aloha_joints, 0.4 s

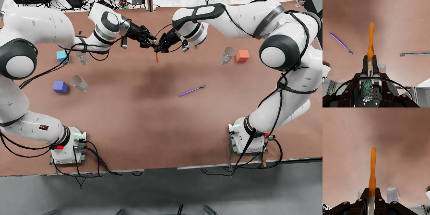R joints 23 19 19 -117 65 149 77, 464 -20 204, -4 69 -72, -100 0 6, 13. L joints -17 19 -27 -114 -66 147 -79, 470 -8 260, -3 -77 -63, 100 -1 -4, 42. Camera -206 -13 1103, 32 -1 -95, -6 -100 0
[-0.288, 0.326, -0.477, -1.986, -1.149, 2.560, -1.373, 0.47, 0.398, 0.334, 0.324, -2.046, 1.133, 2.592, 1.351, 0.15]

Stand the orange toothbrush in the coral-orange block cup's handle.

[-0.227, 0.199, -0.463, -2.047, -1.129, 2.455, -1.406, 0.47, 0.337, 0.201, 0.291, -2.161, 1.146, 2.507, 1.320, 0.00]
